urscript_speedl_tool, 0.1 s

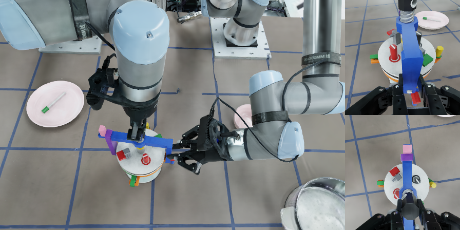R -50 539 271, -6 100 0, 14 1 99, 28. L 36 650 259, -79 60 12, 16 1 99, 26. Camera 801, 5 86 50, 100 -5 0

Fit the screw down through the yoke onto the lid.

speedl(in_tool([0.007, -0.002, -0.001, -0.03, -0.10, 0.05]), a=5) # right
rq_move(254) # right
speedl(in_tool([0.000, 0.000, 0.000, 0.00, 0.00, 0.00]), a=5) # left
rq_move(254) # left
